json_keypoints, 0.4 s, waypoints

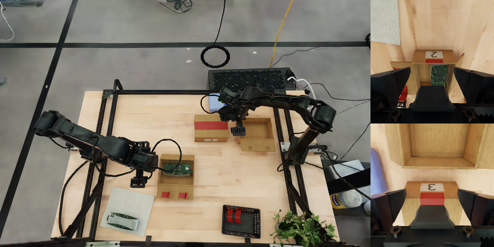R 147 -187 92, -2 6 -100, -100 -2 2, 79. L -79 195 135, -1 -24 -97, 100 -2 0, 74. Camera -290 16 1059, 41 2 -91, 1 -100 -2
{"right": {"points": [149.7, -194.5, 211.9, 196.8, -186.1, 91.3, 98.0, -188.3, 93.1]}, "left": {"points": [-78.0, 224.4, 251.3, -31.9, 194.1, 134.8, -125.8, 196.4, 134.9]}}

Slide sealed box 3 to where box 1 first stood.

{"right": {"points": [149.5, -192.6, 189.9, 197.3, -183.9, 69.4, 97.6, -186.0, 70.9]}, "left": {"points": [-78.0, 224.4, 251.4, -32.4, 194.1, 134.9, -125.3, 196.4, 135.0]}}
